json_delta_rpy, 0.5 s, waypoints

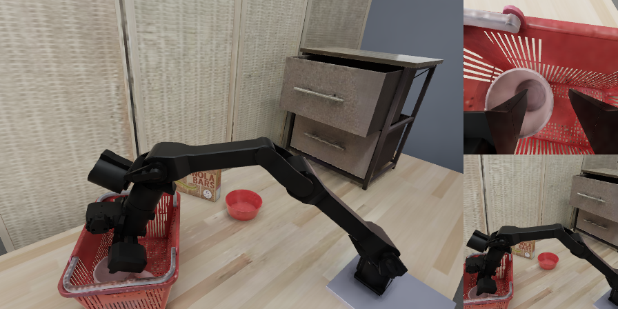R 347 467 95, 15 45 -88, 94 -33 -1, 54. Camera -85 542 536, 67 -59 -45, -64 -77 6

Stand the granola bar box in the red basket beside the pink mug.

{"arm": {"position": {"x": 23.5, "y": -60.3, "z": 80.2}, "rotation": {"roll": 2.1, "pitch": -0.9, "yaw": -11.2}, "grip": 0.72}}
